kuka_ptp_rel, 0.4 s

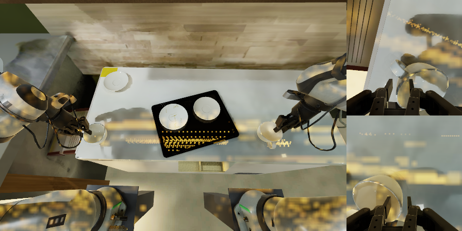R joints -10 12 -18 -142 8 133 -39, 331 -482 62, -28 20 -94, 3 -98 -22, 35. L joints 15 6 16 -152 -18 139 26, 302 458 57, -16 -30 -94, 36 -91 23, 34. Camera 84 19 709, 44 2 -90, 2 -100 -1

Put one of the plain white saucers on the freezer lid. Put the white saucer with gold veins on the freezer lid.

R: PTP_REL {A1 0.37, A2 -4.84, A3 0.01, A4 -0.16, A5 2.80, A6 -4.41, A7 0.94}
R: GRIP(29.1)
L: PTP_REL {A1 -1.88, A2 -4.14, A3 -2.79, A4 1.02, A5 -2.69, A6 -6.31, A7 2.18}
L: GRIP(27.5)
